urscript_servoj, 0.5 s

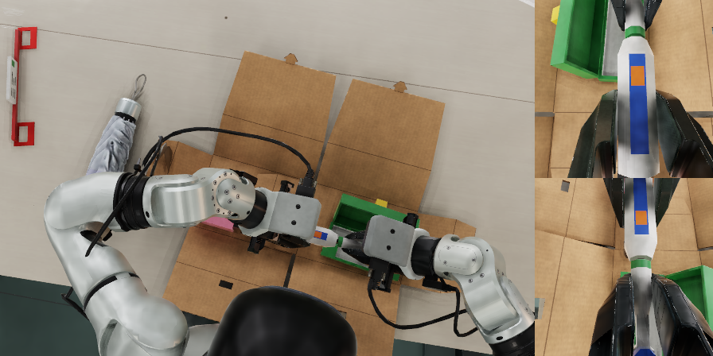R joints -41 -69 33 -30 43 30 53, 202 -52 89, -5 75 -65, 100 6 0, 13. L joints -55 61 -38 -41 -57 62 -29, 198 12 82, 5 -71 -71, -100 -7 0, 24. Camera 77 26 922, 21 7 -98, 33 -95 0
servoj([-0.7178, -1.2103, 0.5794, -0.5288, 0.7439, 0.5170, 0.9277]) # right
rq_move(213) # right
servoj([-0.9615, 1.0690, -0.6558, -0.7242, -0.9861, 1.0756, -0.5088]) # left
rq_move(180) # left

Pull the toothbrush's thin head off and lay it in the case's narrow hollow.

servoj([-0.6845, -1.2650, 0.5567, -0.5291, 0.7584, 0.4878, 0.9272]) # right
rq_move(255) # right
servoj([-0.9350, 1.1367, -0.6378, -0.7455, -1.0005, 1.0491, -0.5173]) # left
rq_move(255) # left
